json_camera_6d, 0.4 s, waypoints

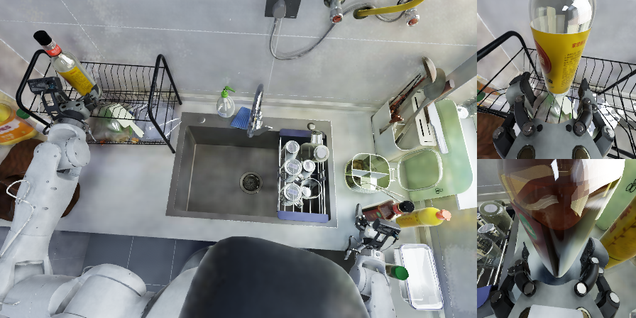R 481 178 852, 31 -85 43, 95 30 -9, 104. L -492 -216 748, -17 -83 53, 98 -17 6, 85. Camera 931, 0 -32 -95
{"right": {"position": [0.481, 0.178, 0.852], "rotation": [0.051, -0.439, -0.897, 0.950, 0.298, -0.092], "gripper": 0.104}, "left": {"position": [-0.492, -0.216, 0.748], "rotation": [-0.040, -0.527, -0.849, 0.984, -0.168, 0.058], "gripper": 0.085}}

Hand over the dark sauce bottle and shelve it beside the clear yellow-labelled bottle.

{"right": {"position": [0.482, 0.178, 0.853], "rotation": [0.049, -0.440, -0.897, 0.949, 0.301, -0.096], "gripper": 0.033}, "left": {"position": [-0.490, -0.214, 0.746], "rotation": [-0.039, -0.525, -0.850, 0.984, -0.166, 0.057], "gripper": 0.086}}
